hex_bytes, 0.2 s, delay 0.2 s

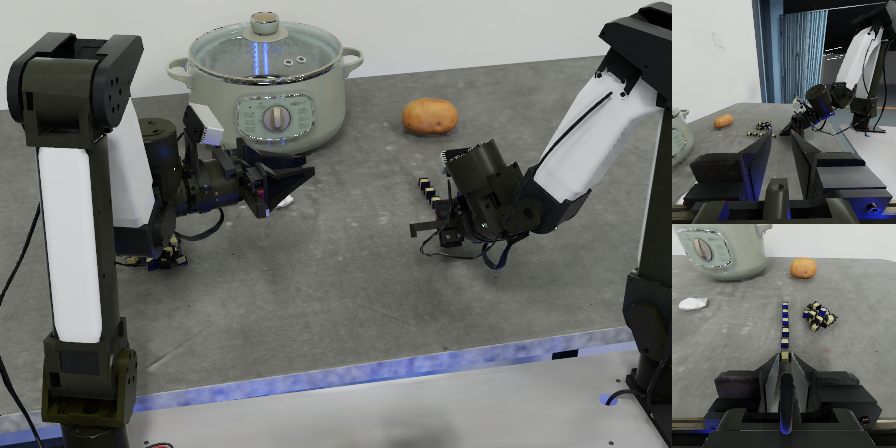R 160 720 1139, -18 57 80, 97 0 22, 17. L -42 589 1058, 92 0 39, 39 1 -92, 25. Camera 748, 0 53 85, 100 0 0

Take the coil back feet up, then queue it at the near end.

7D37FF836800800800FFF800800800800800800B3D
